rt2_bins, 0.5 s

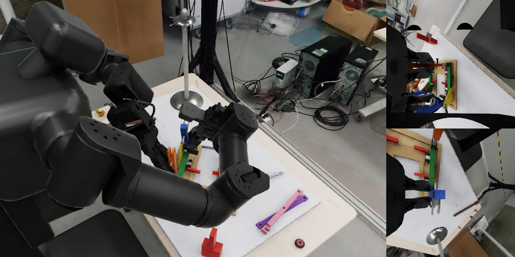R 408 71 97, -19 52 -83, 68 69 27, 18. L 265 -37 157, 35 -36 -86, 72 70 0, 14. Camera -52 -630 977, 40 59 -70, 83 -56 0

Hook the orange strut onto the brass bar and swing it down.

0 128 128 128 128 128 128 255 127 128 118 128 128 128 255
